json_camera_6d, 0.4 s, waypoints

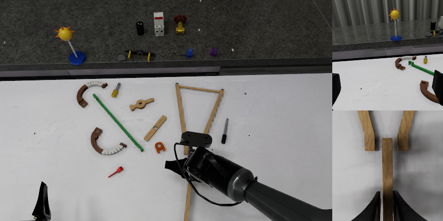R 75 174 667, 2 27 96, 99 15 -6, 10. L -327 178 495, -7 -84 54, 99 0 11, 100. Camera 710, 0 -48 -88
{"right": {"position": [0.075, 0.174, 0.667], "rotation": [0.159, -0.952, 0.263, 0.987, 0.148, -0.062], "gripper": 0.010}, "left": {"position": [-0.327, 0.178, 0.495], "rotation": [0.092, -0.546, -0.833, 0.994, -0.005, 0.113], "gripper": 0.100}}

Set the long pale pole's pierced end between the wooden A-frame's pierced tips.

{"right": {"position": [0.080, 0.170, 0.677], "rotation": [0.161, -0.957, 0.242, 0.986, 0.144, -0.086], "gripper": 0.000}, "left": {"position": [-0.327, 0.178, 0.495], "rotation": [0.092, -0.546, -0.833, 0.994, -0.005, 0.113], "gripper": 0.100}}
